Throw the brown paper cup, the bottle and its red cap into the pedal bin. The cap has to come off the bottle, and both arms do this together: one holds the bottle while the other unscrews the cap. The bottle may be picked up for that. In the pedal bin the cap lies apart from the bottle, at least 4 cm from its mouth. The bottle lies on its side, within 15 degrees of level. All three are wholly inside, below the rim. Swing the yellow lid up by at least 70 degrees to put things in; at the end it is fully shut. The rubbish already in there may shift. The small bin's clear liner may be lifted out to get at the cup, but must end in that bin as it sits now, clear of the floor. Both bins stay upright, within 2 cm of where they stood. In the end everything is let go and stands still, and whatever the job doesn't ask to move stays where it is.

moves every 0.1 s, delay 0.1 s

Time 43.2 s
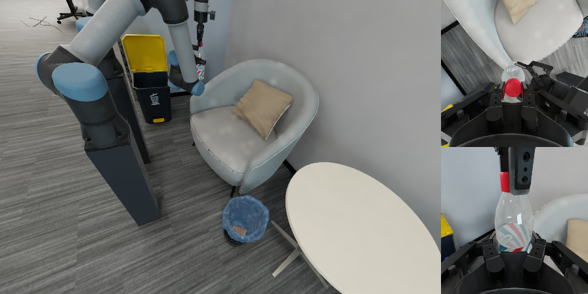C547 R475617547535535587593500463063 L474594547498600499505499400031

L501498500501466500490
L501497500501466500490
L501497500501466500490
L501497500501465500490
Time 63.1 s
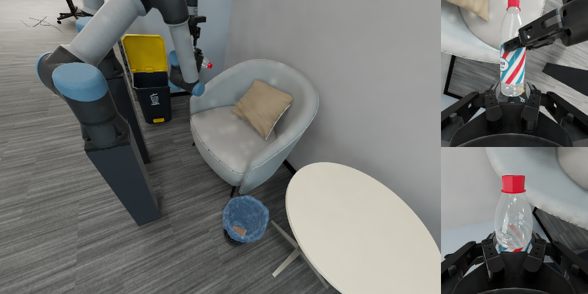C547 R475617547533534588476593473063 L461601558500600499434499425053

L504498495
L503499498
L502499499
hold
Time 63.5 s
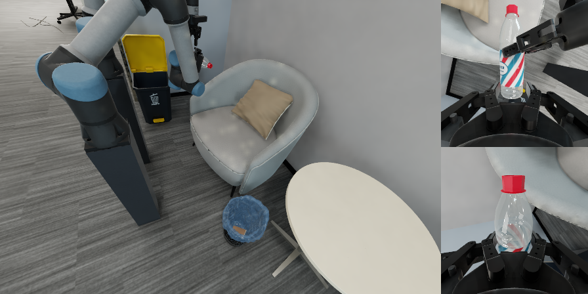C547 R475617547533534588476593473063 L461600557499600500433499425053

hold
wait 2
L502505501500500500515
L502510502500501500515
L503515502500501500531
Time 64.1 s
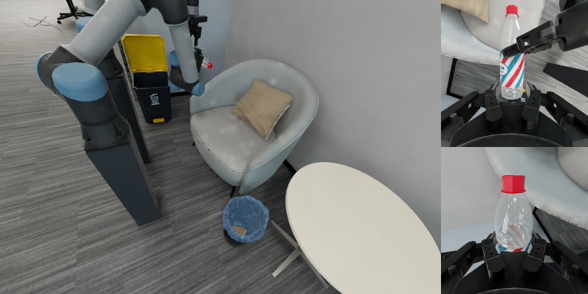C547 R475617547533534588476593473063 L462600557499600500433500425053

L502519503500501500530
L501522502500501500519
L500524502500500500518
L499525502
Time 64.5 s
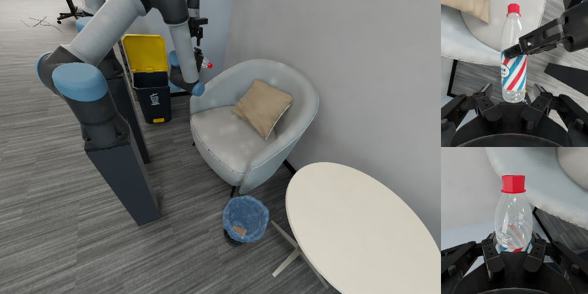C547 R475617547533534588476593473063 L463604557500600500433500426083

L498526501
L497526501
L496526501
L496526501
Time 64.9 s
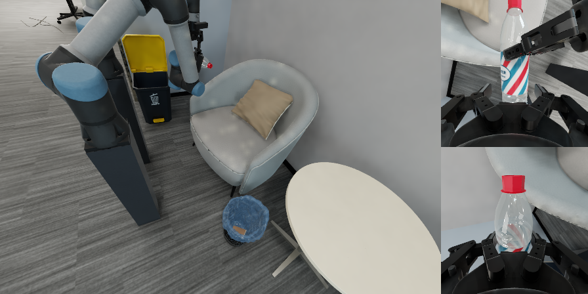C547 R475617547533534588476593473063 L463609558501600501433501426085

L496526501
L496525500
L496524500
L496520500
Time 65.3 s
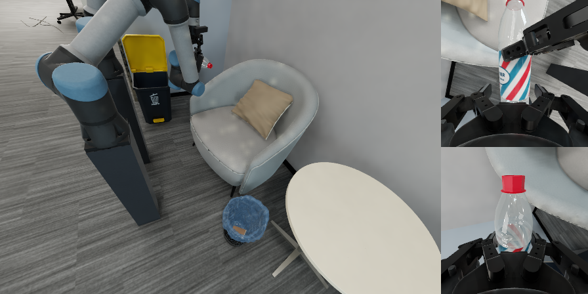C547 R475617547533534588476593473063 L463614558501600501433501426085

L496517500
L496514500
L496512500
L496509500
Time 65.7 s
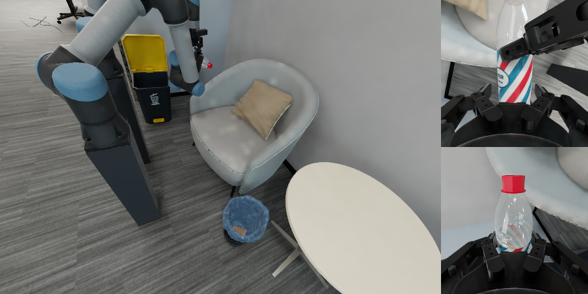C547 R475617547533534588476593473063 L463617558501600501433501426085

L496508500
L496506500500500501487
L496506500500500501487
L496505500500500501460
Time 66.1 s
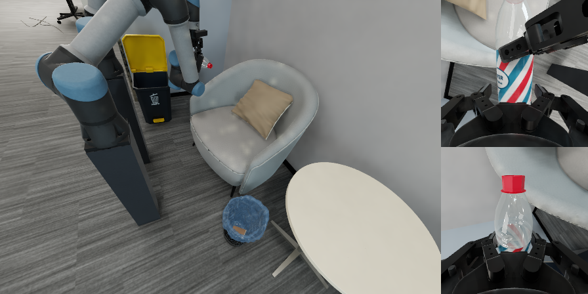C547 R475617547533534588476593473063 L463618558501600501433501426085

L497505500500500501460
L498504500500500501460
L499502500500500501460
R499499500500500499522 L499501500500500500460
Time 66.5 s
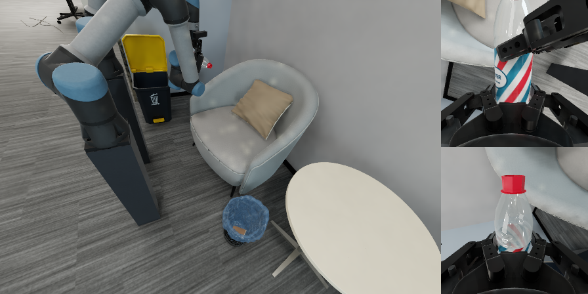C547 R475617547533535588475593472063 L463619558500600501433500426063

R499499499500500499522 L499501501500500500460
R498498497500500499522 L499501501500500500460
R498497495500500500522
R497496493500500500523 L501501503
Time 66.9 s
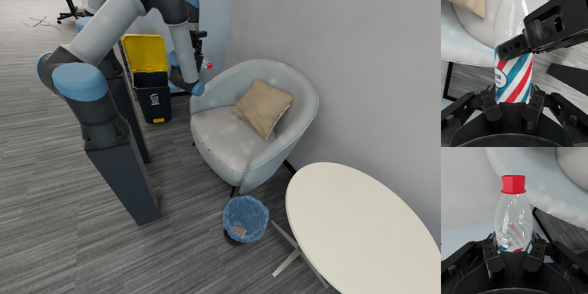C547 R474617547534535588476593472075 L462619557500600501433500426063

R497495491500500500510 L502501505
R496495491 L503502507
R497496491 L504501507
R497496491 L505500508
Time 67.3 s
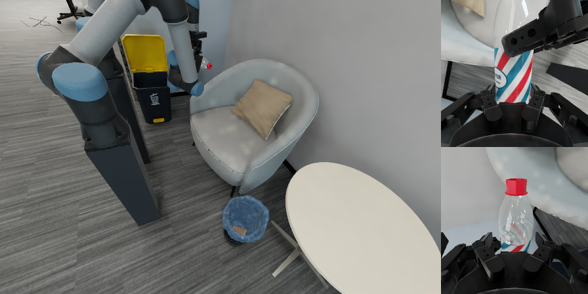C547 R473616545534535588476593472085 L462620558499600500433500426063

R497497491 L505499508
R498497492 L506499507
R498497492 L506499507
R498497493 L506498506
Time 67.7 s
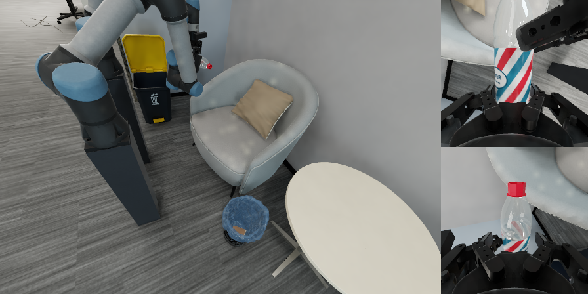C547 R473615543534535588476593472085 L463621560499600500433500426063

R498498494 L505498506
R499498495 L505498505
R499498495 L504497505
R499498496 L504497505
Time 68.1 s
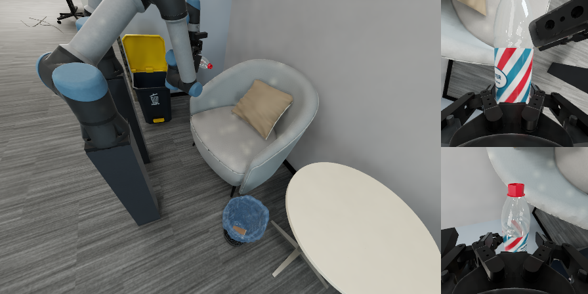C547 R472615542534535588476593473085 L463621561499600500433500426063

R499498496 L504497504
R499499496 L504497504
R500499496 L504497504
R500499496 L504496504
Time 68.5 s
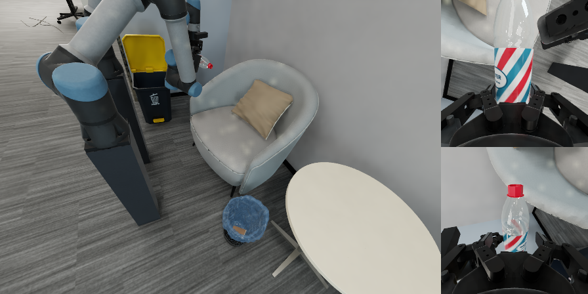C547 R472614541534535588476593473085 L463621562499600501433500426063

R500498496 L504496504
R499498496 L505496504
R499498496 L505496504
R499498495 L505496504
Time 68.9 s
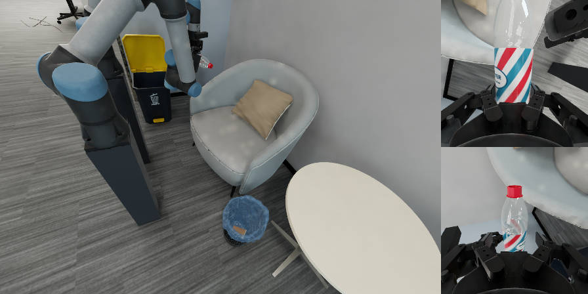C547 R472614540534535588476593473085 L464621563499600501433500426063

R499499496 L504497504
R500499497 L504497504
R500499498 L503497503
L503497502
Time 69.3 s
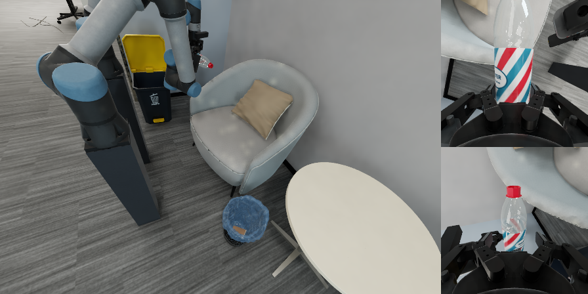C547 R471614539534535588476593473085 L464620563499600501433500426063

L503497502
L503497501
L503497501
L502498501
L501498500
hold
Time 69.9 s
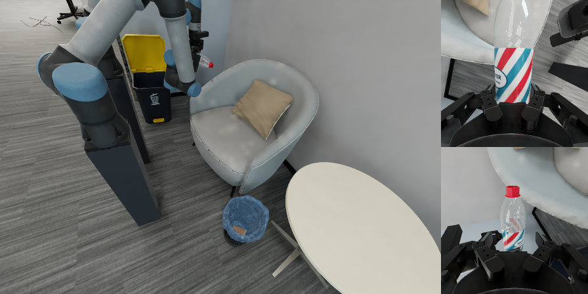C547 R471613539534535588476593472085 L465620564500600501433500426063

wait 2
L499502504499499500490
L494507515498497500490
L486516533497493499490
L475528554495488499490
L461541576493483498490
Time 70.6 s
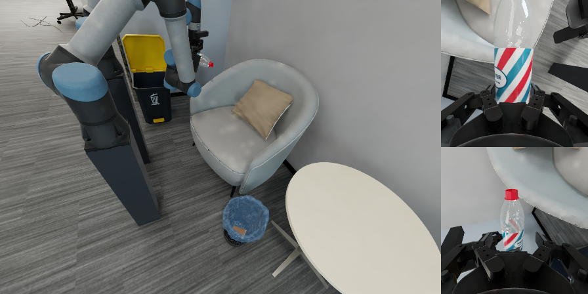C547 R471613539534535588476593472085 L463622568500600499435499424063

L444553595491478497490
L452545578493482497490
L436554587492479496490
L418563594492476495490
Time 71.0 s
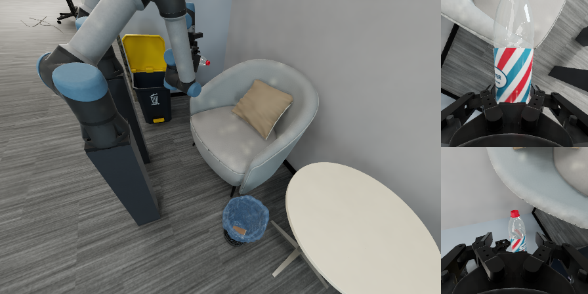C547 R471613539534535588476593472085 L451633589503600493449495414063

L430552576493480495490
L409563584493477494490
L430548560495482495490
L407560567494479494490
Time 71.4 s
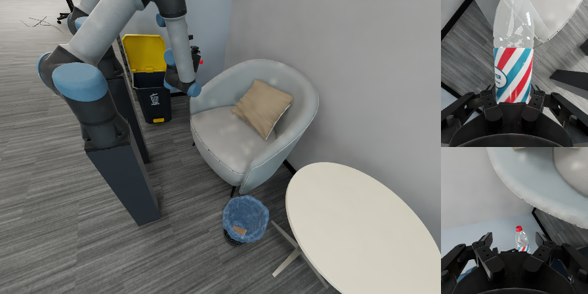C547 R471613539534535588476593472085 L432646609510599488465492407063

L427546549495484495490
L401560556495479493490
L378571556495475491490
L397559544496479493490
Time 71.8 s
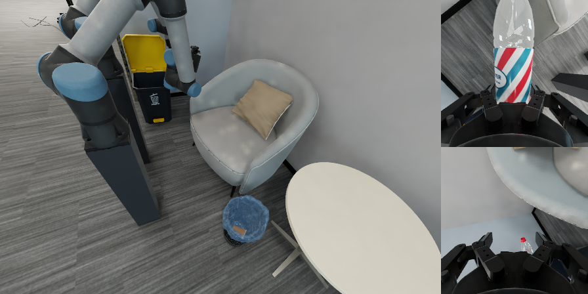C547 R471613539534535588476593472085 L411659623517598486480489403063

L378568540496477491490
L409550526497483494490
L394558521497481492490
L384563515498479492490
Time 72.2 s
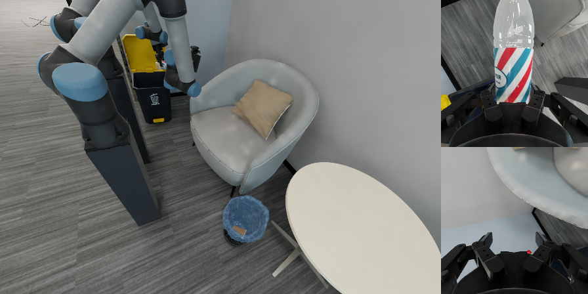C547 R471613539534535588476593472085 L385673632526596487497487401063

L406551509499483493490
L402554504499482493490
L407551498499483493490
L414547494499484494490
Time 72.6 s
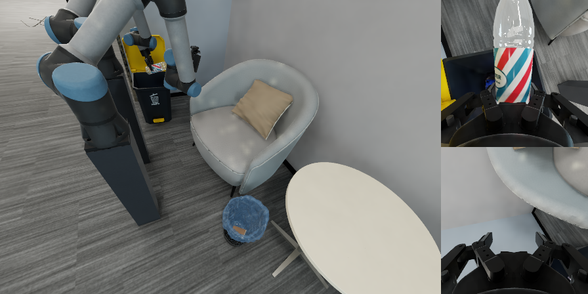C547 R471613539534535588476593472085 L361685635533594490511486402063

L431539493500488495490
L454527493500492496490
L473517495500495498490
L486510496
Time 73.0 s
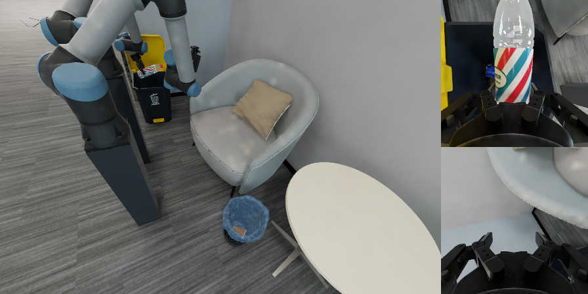C547 R471613539534535588476593472085 L345693633538592494520485403063

L493506497
L497504498
L499504498
L500503498
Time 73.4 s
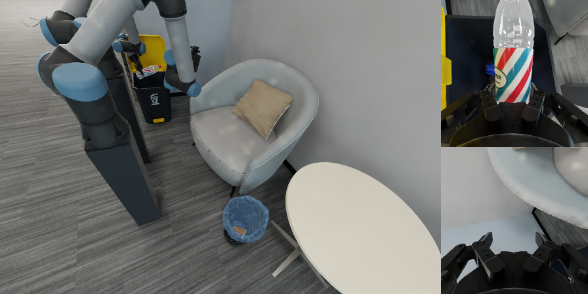C547 R471613539534535588476593472085 L343694633538592494521485403063

L500502499
hold
hold
L499511504500499502490
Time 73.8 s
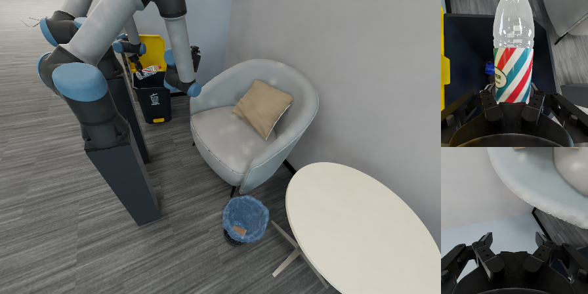C547 R471613539534535588476593472085 L343695633538592494521485403063

L495540514499494508490
L490579524499488516490
L486616531500481523490
L488601526501484520490
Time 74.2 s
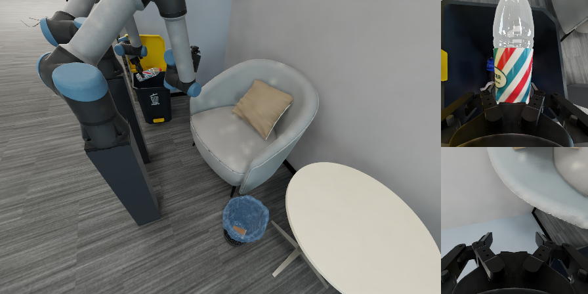C547 R471613539534535588476593472085 L341707636531595495529486405063

L487613523503481522490
L487609517504481521490
L488595512504483518490
L492569508504487513490
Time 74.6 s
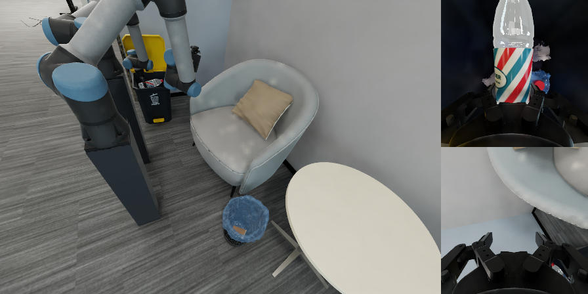C547 R471613539534535588476593472085 L338734642513599501545495411063

L495542504503492508490
L498522502502496504490
L500510501
L501504501
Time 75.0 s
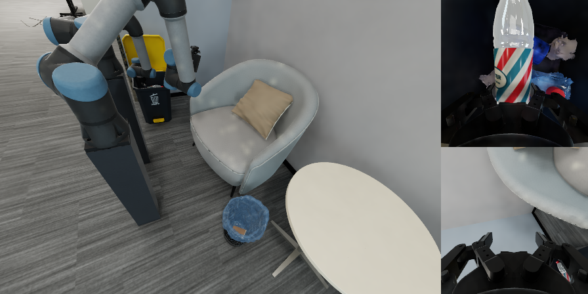C547 R471613539534535588476593472085 L336745643507600504551500414063

L501501501
hold
hold
L501499500500500500514
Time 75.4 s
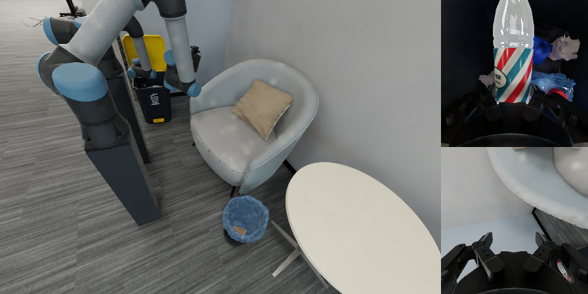C547 R471613539534535588476593472085 L336745643506600504551500414063

L501499500500500500514
L500499500500500500514
L500499500500500500514
L500500500500500500511
